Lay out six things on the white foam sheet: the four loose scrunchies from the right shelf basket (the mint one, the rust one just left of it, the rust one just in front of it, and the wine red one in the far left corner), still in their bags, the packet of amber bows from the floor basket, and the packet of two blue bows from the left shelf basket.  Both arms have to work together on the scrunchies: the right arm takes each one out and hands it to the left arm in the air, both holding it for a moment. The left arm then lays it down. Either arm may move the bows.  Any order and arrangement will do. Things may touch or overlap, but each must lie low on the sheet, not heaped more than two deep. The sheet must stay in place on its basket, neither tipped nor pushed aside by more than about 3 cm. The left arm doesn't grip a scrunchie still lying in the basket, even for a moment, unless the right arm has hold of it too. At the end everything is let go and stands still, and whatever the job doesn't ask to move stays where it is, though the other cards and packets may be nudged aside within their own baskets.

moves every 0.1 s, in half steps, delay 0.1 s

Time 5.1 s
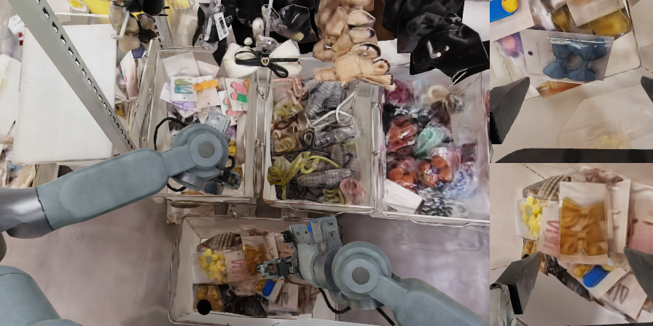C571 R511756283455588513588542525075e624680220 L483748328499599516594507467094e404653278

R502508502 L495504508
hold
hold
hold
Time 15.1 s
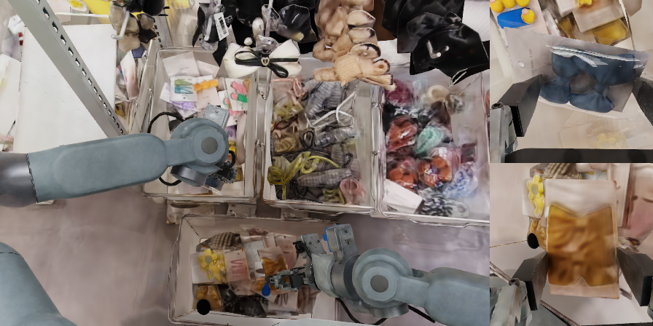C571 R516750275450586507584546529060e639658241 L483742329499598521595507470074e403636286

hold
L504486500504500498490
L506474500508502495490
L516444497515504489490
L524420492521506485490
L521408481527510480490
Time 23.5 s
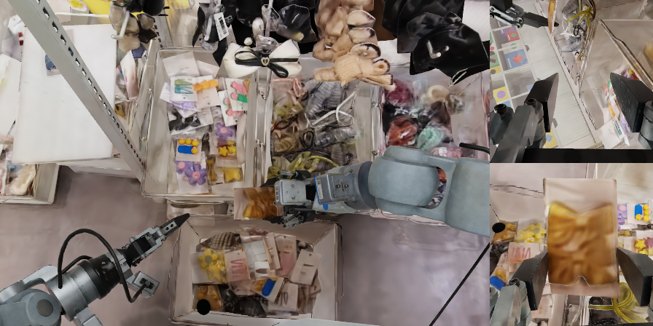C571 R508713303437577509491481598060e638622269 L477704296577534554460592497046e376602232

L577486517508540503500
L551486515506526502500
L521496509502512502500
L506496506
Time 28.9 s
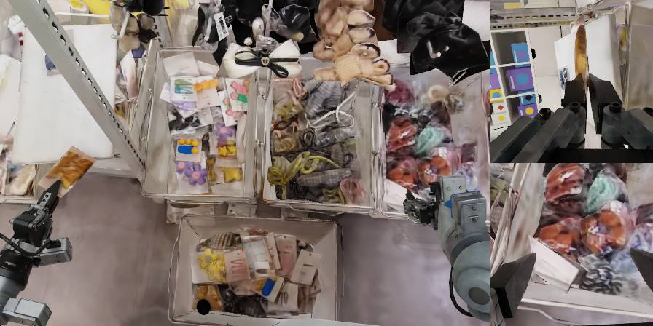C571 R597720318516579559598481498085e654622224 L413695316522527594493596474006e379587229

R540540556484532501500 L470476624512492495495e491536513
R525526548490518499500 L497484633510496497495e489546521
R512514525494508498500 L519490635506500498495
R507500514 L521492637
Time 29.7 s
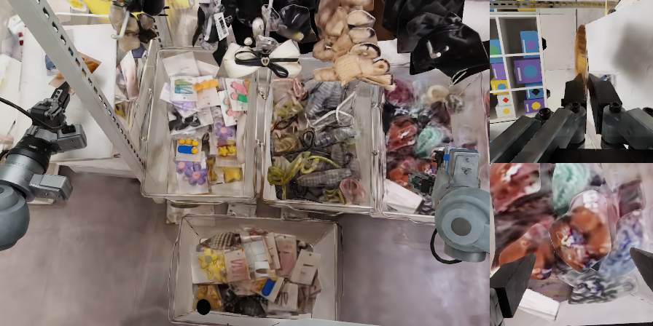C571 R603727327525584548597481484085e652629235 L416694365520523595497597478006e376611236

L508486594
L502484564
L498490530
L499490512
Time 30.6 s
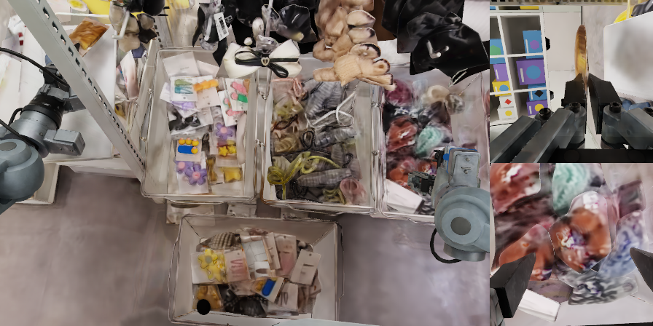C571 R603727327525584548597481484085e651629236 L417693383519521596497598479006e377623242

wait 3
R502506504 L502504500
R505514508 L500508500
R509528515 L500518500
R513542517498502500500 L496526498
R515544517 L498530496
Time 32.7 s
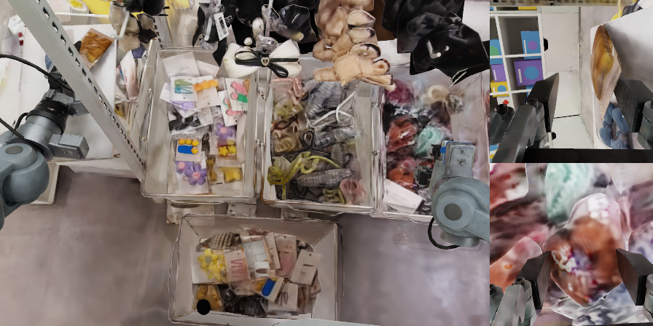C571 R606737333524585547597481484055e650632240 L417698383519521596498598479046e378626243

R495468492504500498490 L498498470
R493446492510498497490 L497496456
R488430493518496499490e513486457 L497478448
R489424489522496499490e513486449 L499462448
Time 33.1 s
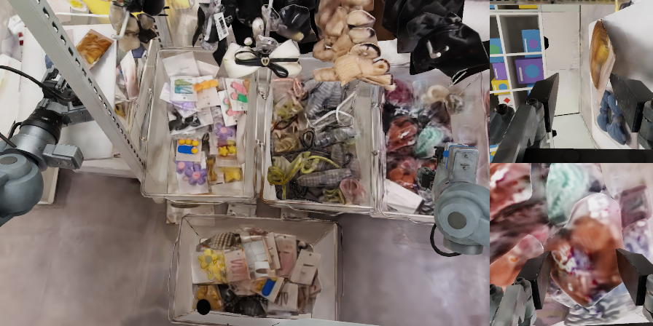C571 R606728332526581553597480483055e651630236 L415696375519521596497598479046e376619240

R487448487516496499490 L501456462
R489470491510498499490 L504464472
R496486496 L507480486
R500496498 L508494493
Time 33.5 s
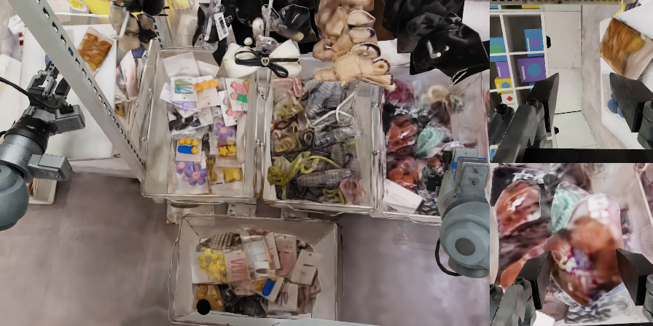C571 R604720330525576560597481483055e653628230 L414689369519521596497598479046e376611235

L506500498
hold
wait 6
R482498495500492502490 L497500482
R463496490500484504490 L494498464
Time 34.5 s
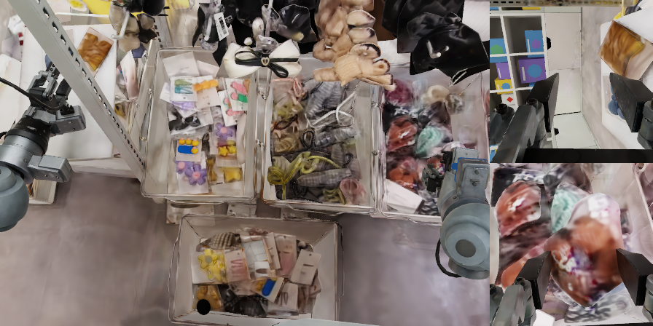C571 R604720330525576561597481484055e653628229 L415688369519521596498598479046e376609235

R422496479498466506490 L487502425
R392492471499452510490 L483500393
R373492462497444512490 L479508371
R369490462499442512490 L481508365
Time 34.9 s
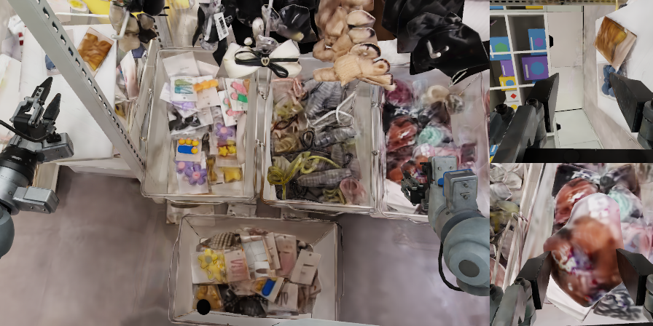C571 R582718324498577564598488517055e654626225 L411686349519519596497598481046e377596231

R367486465499440512490 L487512363496502502500
R369488464499440512490e498512496 L493514366494502502500e519440515
R370486466501442512490e497522508 L520530376488506505500e516458525
R367488465499444514490 L547544385485510509500
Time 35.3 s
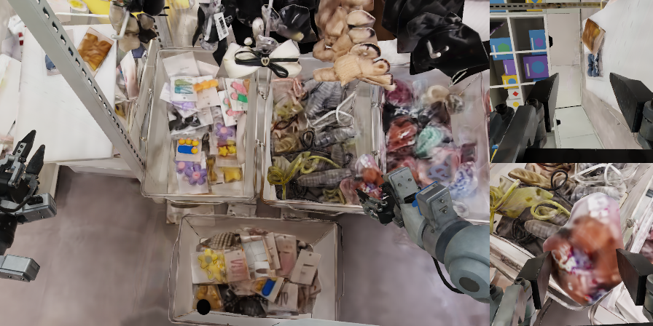C571 R556715317468575558584495554055e654626225 L409688326520521596495598479046e380585230

R370490466499442512490 L571550395483514509500
R374488472501442512490 L584554404481516509500
R374488472501442512490 L601546427489522511500
R374488474501442512490 L616540442495530510500
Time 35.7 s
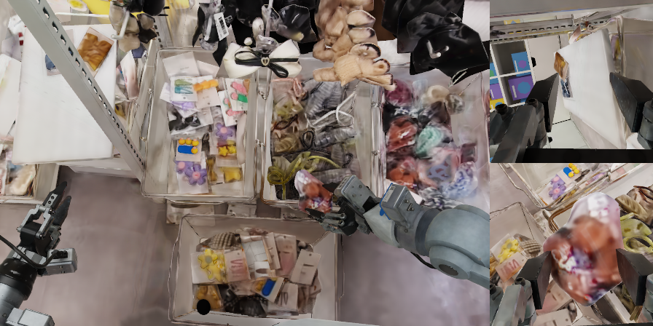C571 R524712306436570533548503587055e650633236 L427698304530534589481594470046e380585235

R392490479501450510490e463546581 L626530464503536508500
R413492486501460508490e461540571 L631522481509540507500
R448496495500478504490 L634516493510544503500
R474498502502490502490 L634512497510546499500
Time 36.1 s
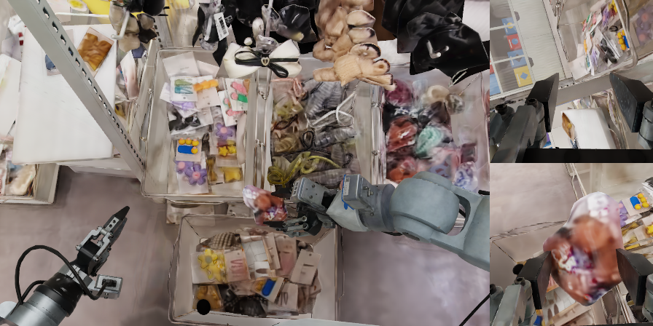C571 R507710300426566513522505597055e645640249 L451703298551534579470593480046e378594236

R494500502 L633506505508550495500
L633502511507554489500
L622496520509554487500
Re499486512 L612496523507550488500
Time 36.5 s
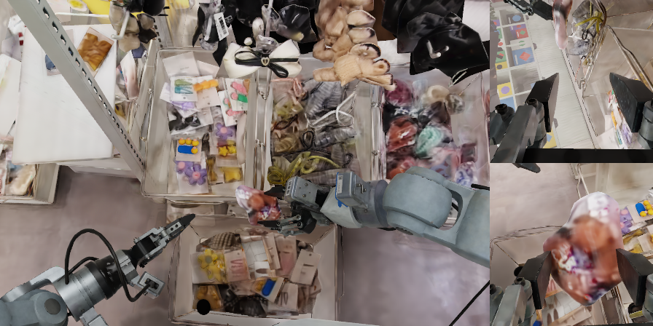C571 R505710300425565512519505598055e643640252 L480704296579527554471595495046e376607237

Re499484512 L578496523508536493500
L549496521508522495500
L521500513504510498500
L505502510
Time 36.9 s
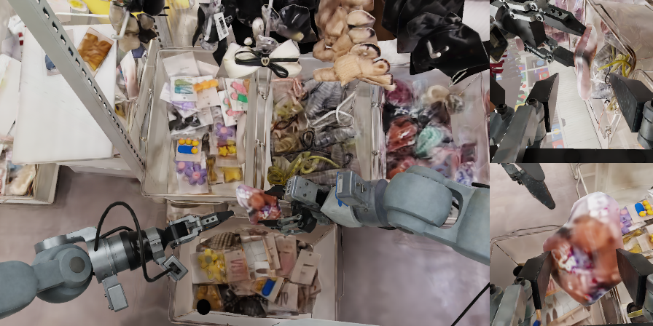C571 R505710301425565512519504598055e643639253 L496704298592521534476597505046e376619238

L498502506
L500500504
L500500504
L500500504
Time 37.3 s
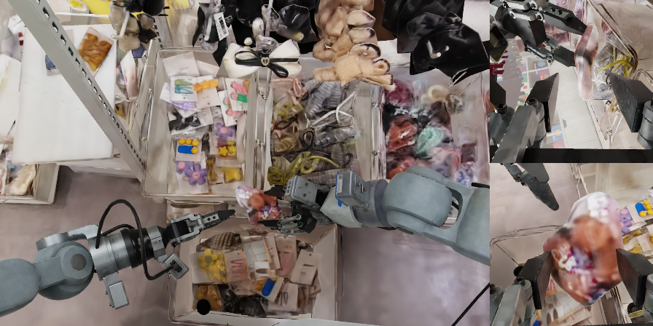C571 R505710300425565511519504598055e643639253 L496704298592520534476597505046e376620238

hold
hold
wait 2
L512504507
L525506512502500502500
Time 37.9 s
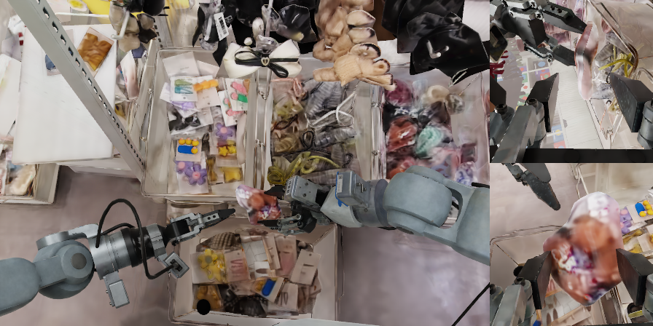C571 R505710301425565511519504598055e643639253 L496704299592521534476597505046e376622238

L543508519
L556508522504498500500
L543504517
L525502510
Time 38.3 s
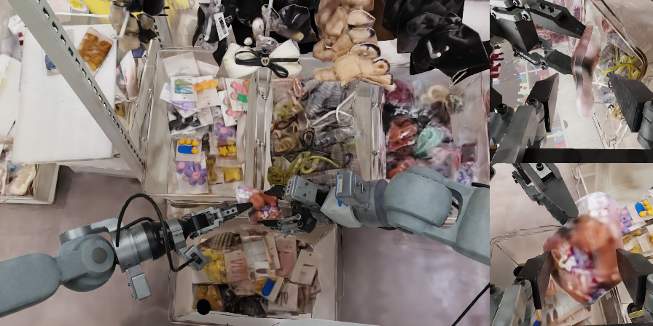C571 R505710301425565511519504598055e643639253 L505706303591521535475597507046e378630239

L511502507502500502460
L504500504502500500460
L500498500500500500466
L504494498500500498485
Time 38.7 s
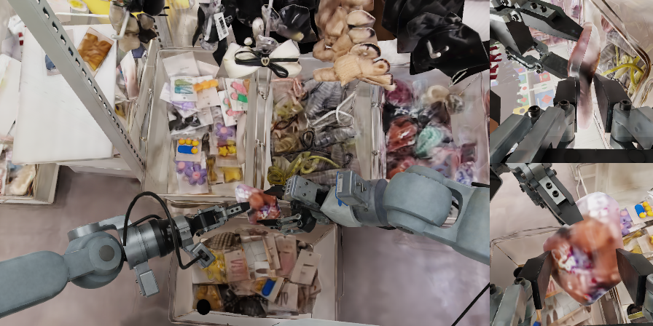C571 R505709301425565512519504598055e643638253 L507708304591522536474596508016e378632240

L504494498500500498486
L504494498500502498485
L504494498
L502494498
L502494498
L502494498
L502494498
L502496500
L504496500
L504496500
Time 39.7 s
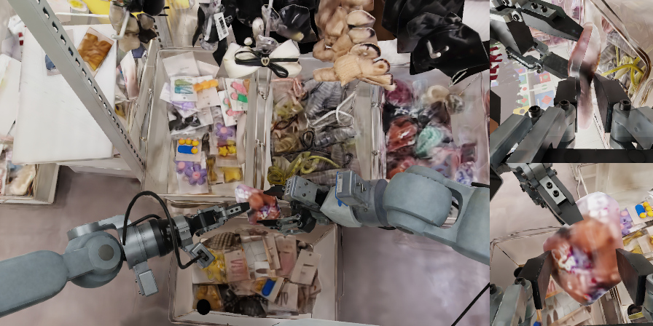C571 R505709300425565511519504598055e643638253 L507707304591521535474596508016e378632240

L502496500
R502504500498500500522 L502496500
R502504500498500500522 L502496500
R500502502500500500518
R498498498500500500505 L494514502
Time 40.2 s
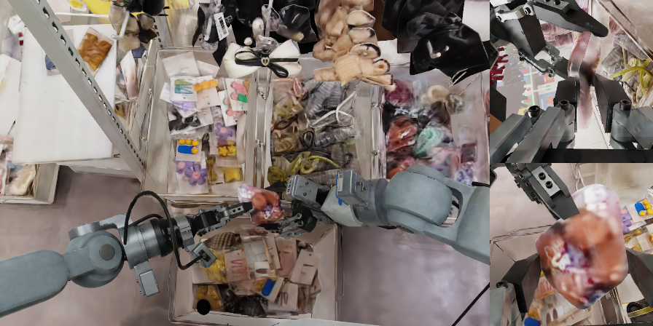C571 R505710301425565511519505598072e643638253 L508705303592519534477597509016e378632240

L494514502
L494510502
L496506500
R506492498500500500505 L490504497
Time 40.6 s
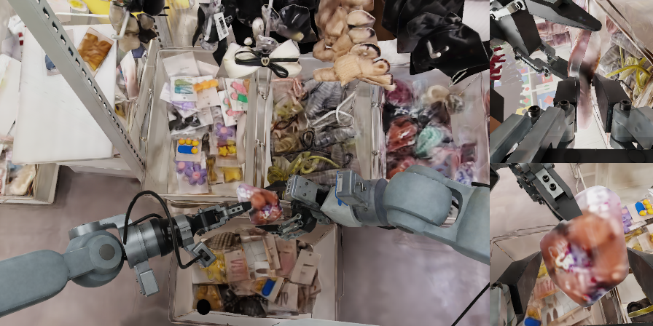C571 R505710301425566511519505598075e644638252 L507706304592520535476597508016e378631240

R516484497500500500505 L484502493
R545480509502510498500 L453498489498490504490
R567478520502518498500 L427496487498480504490
R594492534502534494500 L402494476494470506490
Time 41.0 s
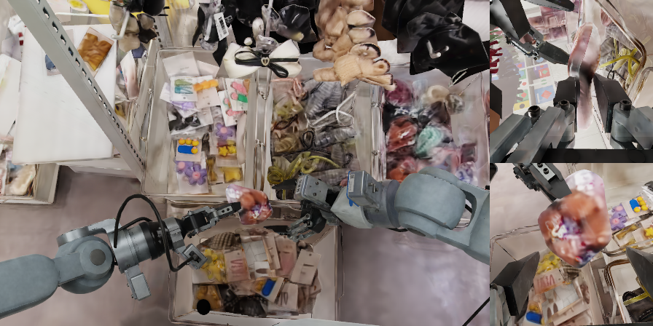C571 R511707301426566514523505597079e646635247 L500706303589522540473596507016e377626239

R609504549501546492500 L384496476493460509490
R617514548499552492500 L376496472493456509490
R620518552501554490500 L376496470493454509490
R622518550501554490500 L374496476490454507490
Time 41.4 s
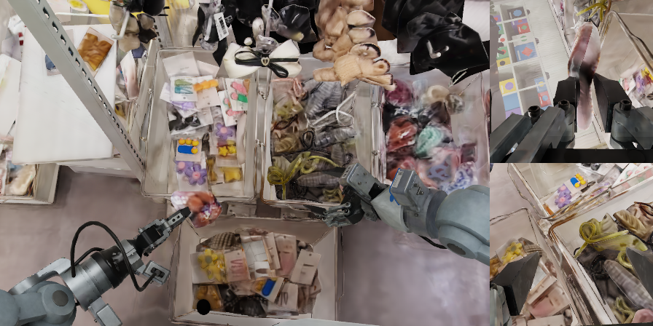C571 R538709314442570542559501580079e653628231 L471704301568529568467594493016e376605237

R620518550499554492500 L375492482488456503490
R622518552499554492500 L373488492488456497490e513440517
R622518554501554490500 L372484500488458495490e515442519
R622522558501554488500e497518492 L378484510489460493490
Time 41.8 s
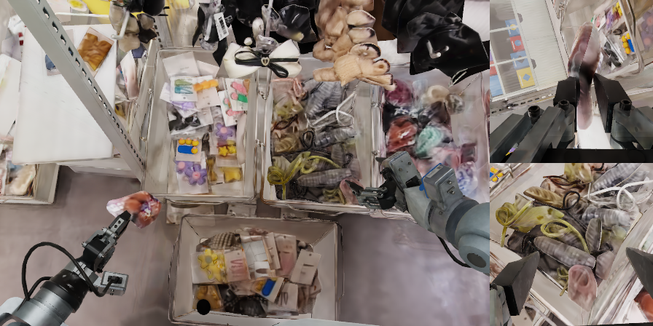C571 R560713325464573559584497555079e654626225 L446702300545534582473593477016e378594238

R620524556499554490500e496528502 L379482522493460490490
R598538562491550493500 L389482545499460488490
R583552569483546491500 L392482567505460490490
R552548565484534493500 L403482587509464489490
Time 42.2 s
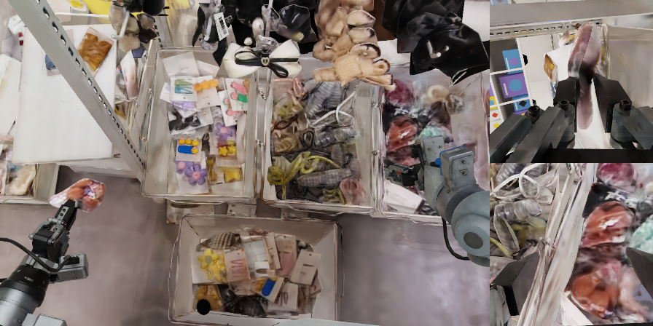C571 R583721337493578563598493520079e652632228 L421700306521535591489594466016e380587238

R534540560486524495500 L410482598513466489490
R518524535490512497500 L429486611511474491490
R511506519 L448490620508482493490
R509498507 L463488633506490498490
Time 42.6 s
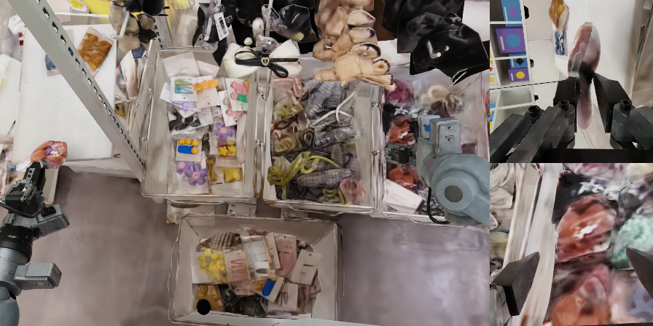C571 R588728346504583555599491507079e648640239 L404699326502530595503595470016e378591235

R502498506 L473490638e490546507
R502498504e503486510 L475488634e491552511
R502496504e503482512 L476492624
R504496504 L482494589
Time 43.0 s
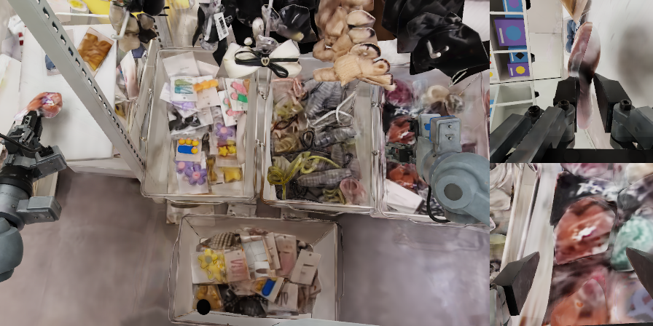C571 R588729346504583555599491506079e648639240 L399699352500529596504595471016e377600236

R504498504 L484488563
R504500502 L492494531
L497492512
L500496502
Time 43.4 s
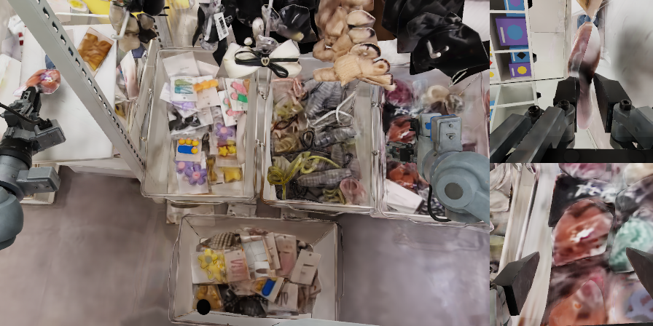C571 R589728347504583555599490506079e648638240 L396699362499528596504596472016e376607236

hold
hold
hold
hold
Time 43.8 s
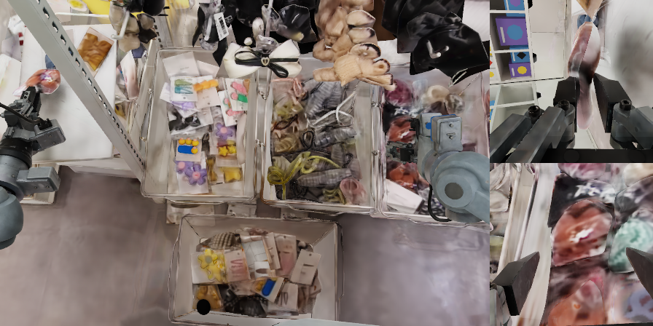C571 R589728347504583555599490506079e648638241 L397698362499528596504596472016e376607236

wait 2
R500506504 L500502500
R501512508 L500508500
R501526518500502500500 L498518500
R502540524 L498526500
R501544522 L496526498500500498490
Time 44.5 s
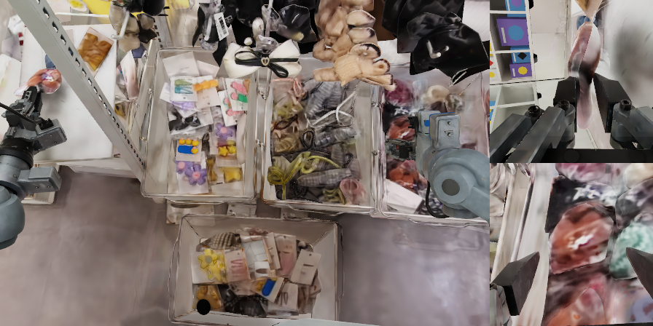C571 R589732351505583556599491505079e647640243 L397700363499527596504596473016e376609236

R503542520500502502500 L498524498
R503528514 L496518496
R502518506e495496514 L498512496
R498508504500498498460e499492512 L498506496500500502517
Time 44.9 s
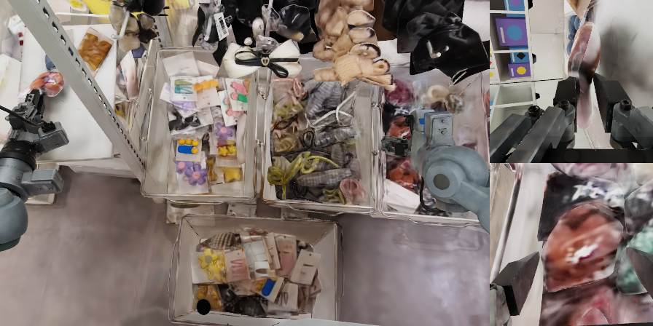C571 R590738354504583556600492504079e645642246 L396703363500527596505596473016e376612237

R496502502500498498460 L500506498500500500517
R498500500500500500460 L500508496498500500513
R500500500500500500460 L498508496
R500500500500500500460 L498506498
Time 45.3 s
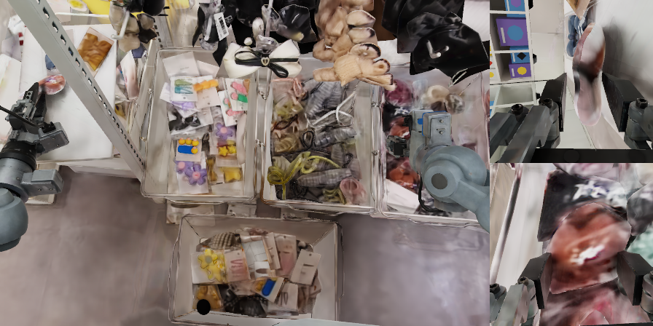C571 R590738354504583556600492505052e645641247 L396703362500527596505596473032e376612237

R500500500500500500460
hold
R500494498 L501502492
R500490496 L501500486
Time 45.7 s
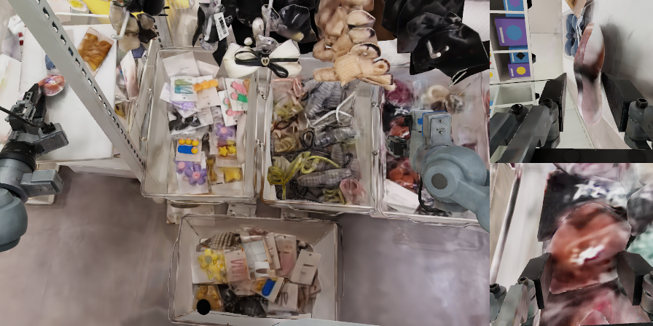C571 R590738354504583556600492505052e645641246 L396704362500527596505596473032e376611237

R497466492504500500490 L502496470
R495446488508498501490 L503494458
R493428484516498501490 L507478449
R493418482522498501490 L509460447
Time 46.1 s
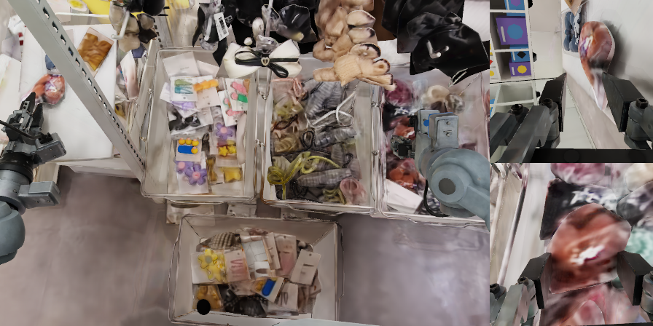C571 R591729352505579561599491504052e648638242 L396702354499528596505596473032e376605236

R489438483516496503490 L509454461
R491462485510496501490 L510464471
R493482492506498502490 L507480486
R494494494 L504494496
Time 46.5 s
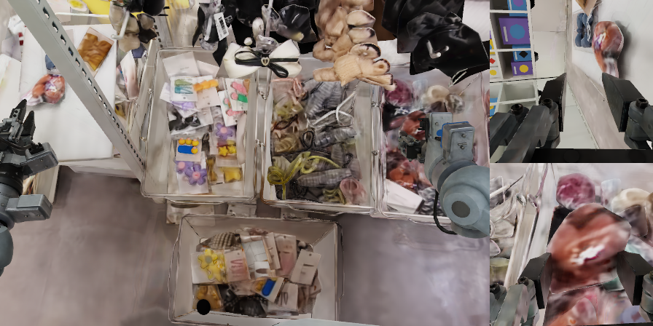C571 R590720350503574567599491505052e650634236 L396695349499528596505596472032e377595235

R496500498
hold
hold
R481498491500492500490 L507496482502500500514
R465496484500486500490 L510496465502500500514
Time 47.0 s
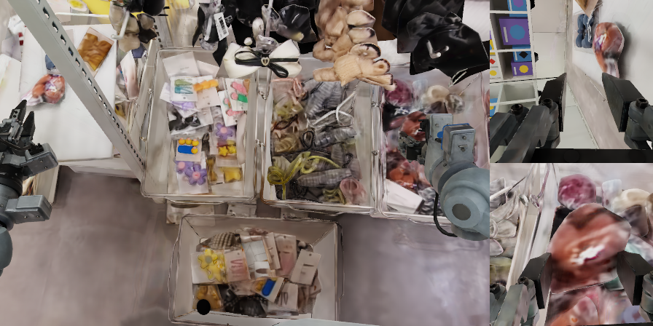C571 R588719349502573568599492507052e651633235 L397694348500526596505596474036e378593236

R432496464498470502490 L517502427498500500510
R405492452498456504490 L525498398
R390490441498450504490 L542508381494508500500
R382488440500448504490 L556512380492514503500
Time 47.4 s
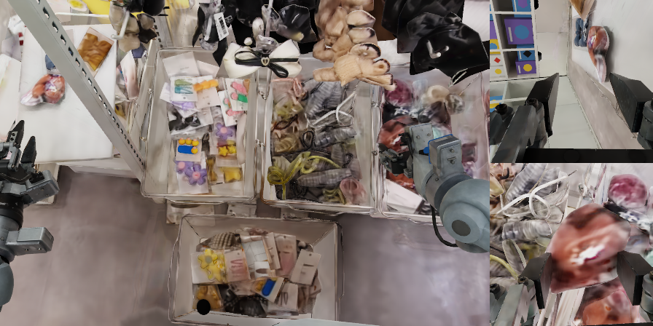C571 R573718341484573566595493530052e651632233 L401693333501526597504596474046e379588236

R378488438500446504490 L571520387490522507500
R380486438498446504490e496512506 L585528394489532511500
R380486440498448504490e493518516 L590530408491536513500
R378486440500448504490 L595530418491536513500
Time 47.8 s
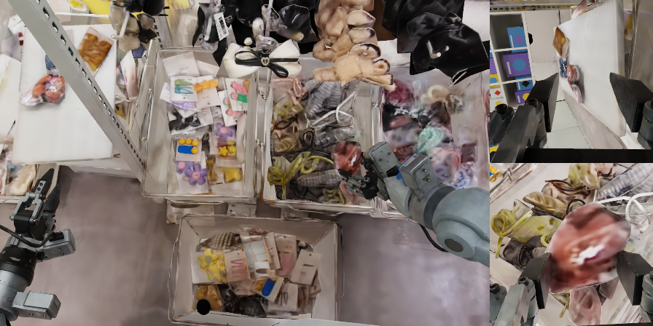C571 R544715326455573552573496568052e651632235 L419697309521533592489594469046e381585240

R380488438498446504490 L608526441497538510500
R380486440498446504490 L620524458503540508500
R384486445500448504490 L627520478509542507500
R384488445500448504490 L629518487511542507500
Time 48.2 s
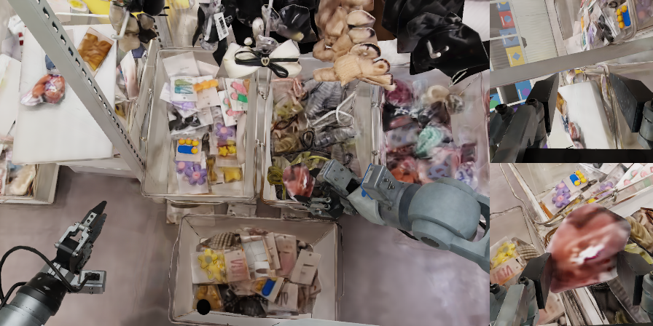C571 R521712313438571532545498590052e647636244 L441701299542535584475593474046e379590241

R405492456500456502490 L624510498514546507500
R426492467500466500490 L618504502516550507500
R461498483500480500490 L611500511519554509500
R482498495502492500490 L611492517520560507500
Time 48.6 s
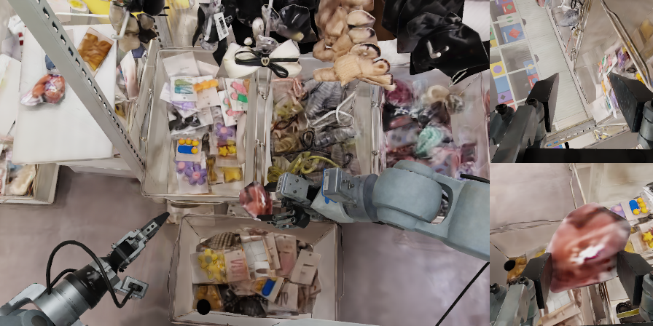C571 R503710302430570512517499599052e641639257 L468704296569531566464593495046e377600240

R498502502 L602488523522558507500
L592488526522554507500
Re499478514 L566488524518538503500
Re499474516 L540490525514522501500
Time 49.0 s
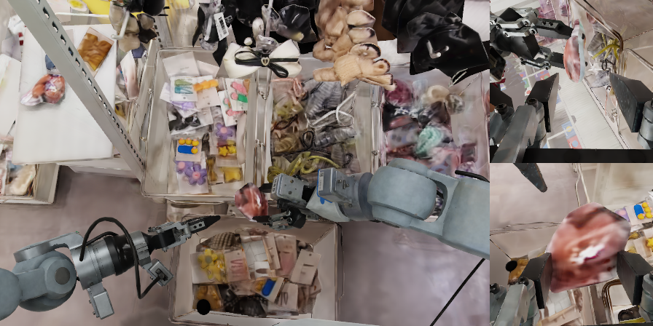C571 R502710302430570512515499599052e640639259 L490703297589527536464590522046e376610237

L517498513506510502500
L503496512
L498500506
L498500506
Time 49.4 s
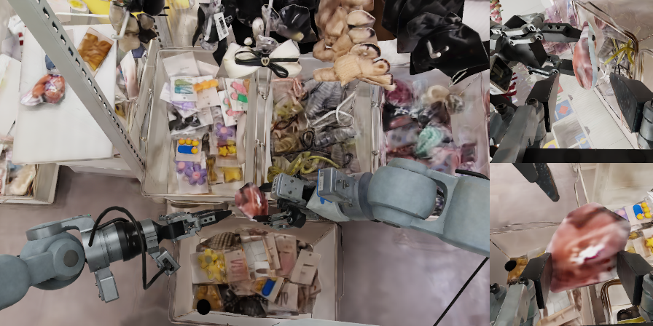C571 R502710302430570512515498599052e640637260 L494702299592526530465589528046e376616237

L498500504
L498498504
hold
hold
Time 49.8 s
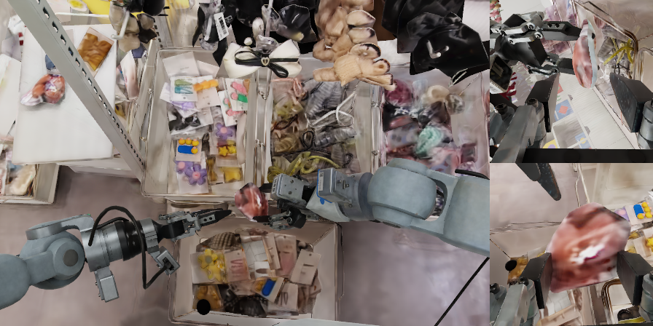C571 R502710302430570512515498599052e640636261 L494702299592526530465589528046e376616237

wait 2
L512504505
L525508510500498502500
L545510515500500502500
L559510518498502502500
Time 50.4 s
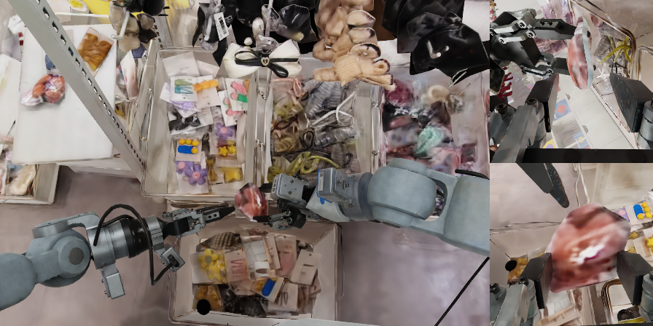C571 R502710302430570512515498599052e640636261 L496704301591528531463588528046e376620236

L547502515
L531498508
L516500501500500498460
L508498499500500498460
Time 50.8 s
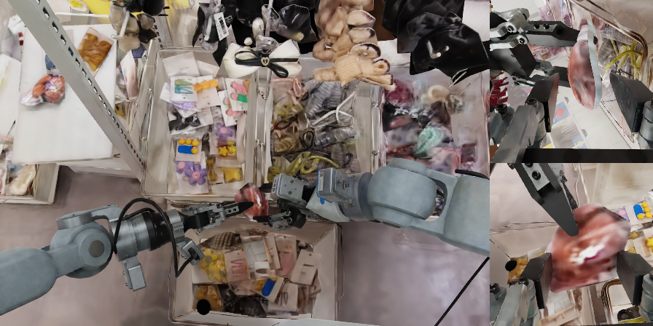C571 R502710302430570512515498599052e640636261 L504705304591529531462588528040e377629236

L502500500500500500466
L506494496500500498484
L506494496500500498485
L506494496500502498485
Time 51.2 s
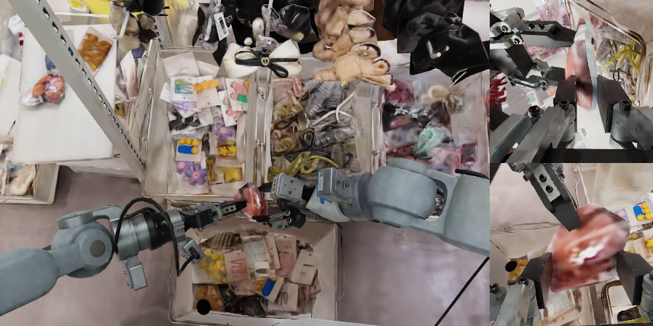C571 R502710302429570512515498599052e640636261 L504706305590529531462588527016e377629236

L506494496
L506494496
L506494496
L506494498
L504494498
L504494498
L504494498
L504494498
R500502500500500500522 L504494498
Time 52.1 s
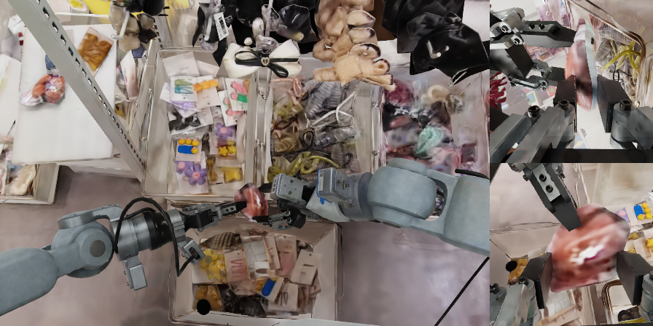C571 R502710302430570512515498599052e640636261 L504706304590530531462588527016e377629236

R500502500500500500522 L504494498
R500502500500500500518 L504496498
R500500502500500500505 L492510505
L492510505
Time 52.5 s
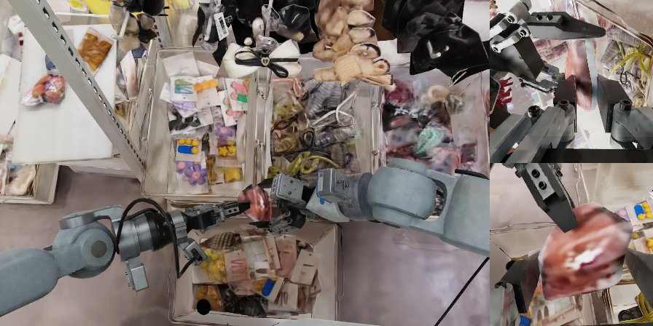C571 R502710302430570511515499599072e640636261 L505704303591528530464589528016e377629236

L494508504
L496506502
R508492499500500500518 L490502499
R514486497500500500518 L484500497
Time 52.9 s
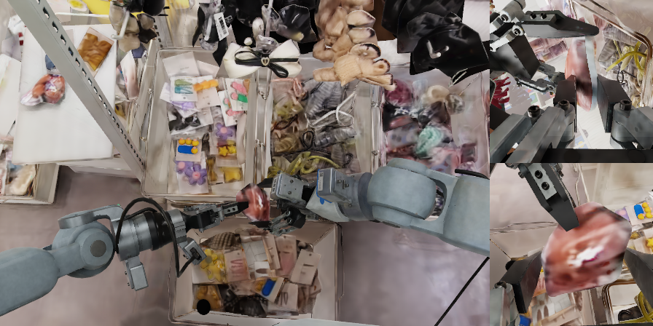C571 R502710302430570511515499599075e640636260 L504705304591528531463589528016e377628236

R540478505500508502512 L457498491496488500490
R563474508500514502500 L433496484494478498490
R592486522502526502500 L408500470488464495490
R604494529504536504500 L390504471482452493490
